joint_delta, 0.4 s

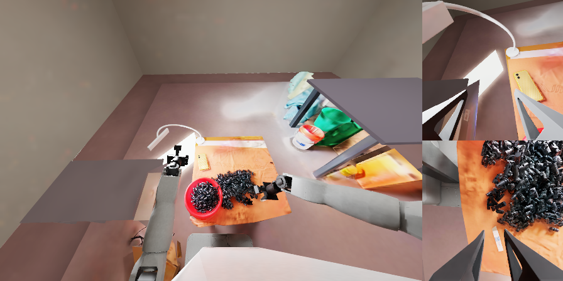R joints -45 -64 93 100 -12 -20 40, 371 -261 122, -8 31 -95, 100 6 -7, 35. L joints -5 8 0 -98 -1 39 -1, 607 289 224, 81 9 -58, 1 -99 -15, 89. Torso joints -345. Base. Camera 160 60 938, 64 1 -77, 0 -100 0

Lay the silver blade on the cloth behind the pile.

R509480463453581605548501 B500500500
